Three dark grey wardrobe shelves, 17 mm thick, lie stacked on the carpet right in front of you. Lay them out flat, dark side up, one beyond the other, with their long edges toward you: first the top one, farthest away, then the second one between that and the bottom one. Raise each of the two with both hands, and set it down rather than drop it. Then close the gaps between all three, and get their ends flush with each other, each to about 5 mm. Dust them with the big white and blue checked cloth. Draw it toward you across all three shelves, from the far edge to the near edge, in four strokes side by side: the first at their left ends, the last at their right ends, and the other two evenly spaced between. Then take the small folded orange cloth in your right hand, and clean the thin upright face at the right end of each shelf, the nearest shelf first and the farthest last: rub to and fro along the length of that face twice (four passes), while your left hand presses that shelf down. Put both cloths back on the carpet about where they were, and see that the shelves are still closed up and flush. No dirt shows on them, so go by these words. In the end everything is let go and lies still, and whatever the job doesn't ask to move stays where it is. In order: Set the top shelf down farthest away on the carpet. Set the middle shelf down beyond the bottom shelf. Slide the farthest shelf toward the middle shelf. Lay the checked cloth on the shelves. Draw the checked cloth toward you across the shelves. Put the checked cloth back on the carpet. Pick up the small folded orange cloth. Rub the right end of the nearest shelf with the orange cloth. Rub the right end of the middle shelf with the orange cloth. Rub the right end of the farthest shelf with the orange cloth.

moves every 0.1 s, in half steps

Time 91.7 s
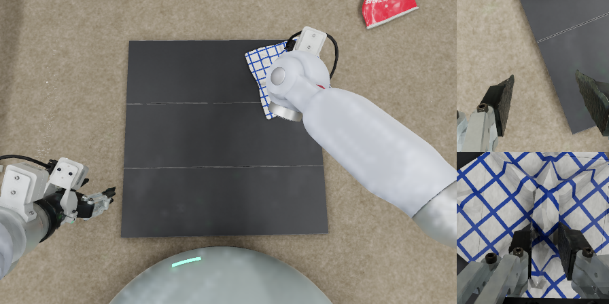C580 R547676329517588544593501463022e580570229 L441657259511594532594500467059e372535192

R498506421494504501490
R498506421496504502490
R500506422496504504490
R502506420494504503490
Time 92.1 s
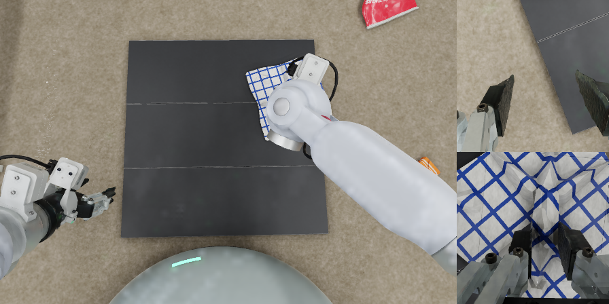C580 R547677315517590541592501460022e586572221 L441657259511594532594500467059e372535192

R502504420494504503490e524518442
R500506422496504502490e520518442
R500506420496506502490
R500504420496504504490
